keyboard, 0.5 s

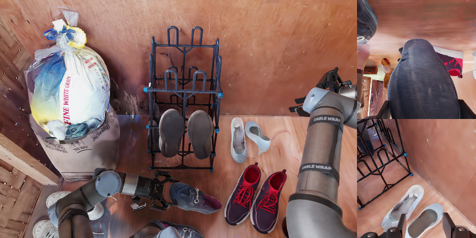R 449 693 539, -48 77 42, 66 0 76, 50. L 0 905 265, 94 34 -8, 8 0 100, 85. Camera 1065, 0 83 56, 100 0 0

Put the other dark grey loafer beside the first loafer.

L> a25 f31 w5 q1 j3 x41
